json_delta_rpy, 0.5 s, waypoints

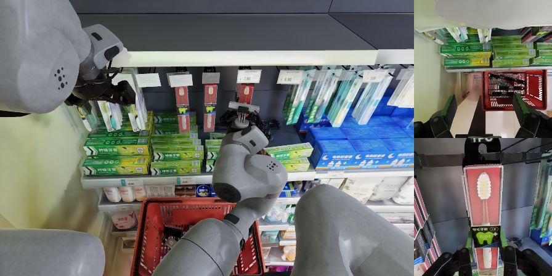R 498 -163 255, 96 -28 0, -28 -96 -1, 40. L 345 211 377, 46 0 -89, 1 -100 0, 88. Camera -151 0 733, 73 -5 -68, -5 -100 1

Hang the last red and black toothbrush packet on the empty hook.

{"right": {"position": {"x": 3.1, "y": -0.5, "z": -2.2}, "rotation": {"roll": -0.2, "pitch": 0.1, "yaw": 0.5}, "grip": 0.00}}
